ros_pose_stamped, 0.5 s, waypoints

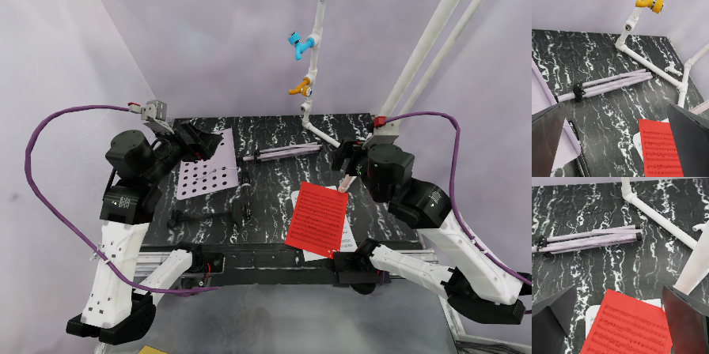R 245 -200 363, 96 7 -27, 5 -99 -9, 76. L 262 202 420, 91 -41 -11, -33 -85 41, 86. Camera -121 27 853, 51 2 -86, 0 -100 -2
right_pose: {position: {x: 0.2447, y: -0.1997, z: 0.3628}, orientation: {x: -0.798, y: 0.009, z: -0.600, w: 0.053}}
right_gripper: {position: 0.0758}
left_pose: {position: {x: 0.2620, y: 0.2020, z: 0.4202}, orientation: {x: 0.746, y: 0.002, z: 0.607, w: 0.276}}
left_gripper: {position: 0.0862}

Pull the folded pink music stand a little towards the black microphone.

right_pose: {position: {x: 0.3100, y: -0.1242, z: 0.2804}, orientation: {x: -0.802, y: -0.255, z: -0.537, w: 0.065}}
right_gripper: {position: 0.0756}
